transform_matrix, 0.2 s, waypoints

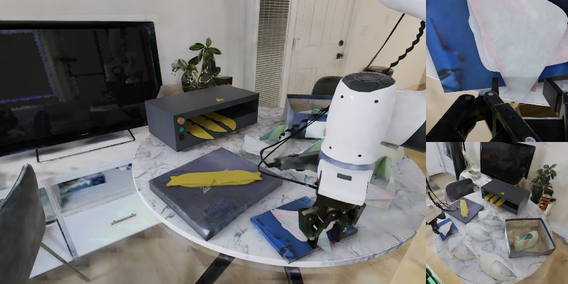R 266 221 26, 0 0 -100, -41 -91 0, 56. Camera 144 627 445, 69 -56 -45, -64 -77 -2
matrix: 0.912 -0.411 -0.002 0.266 -0.411 -0.912 -0.001 0.221 -0.001 0.002 -1.000 0.026; gripper: 0.056

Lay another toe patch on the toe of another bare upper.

matrix: 0.908 -0.419 -0.004 0.266 -0.419 -0.908 -0.002 0.223 -0.002 0.004 -1.000 0.022; gripper: 0.018
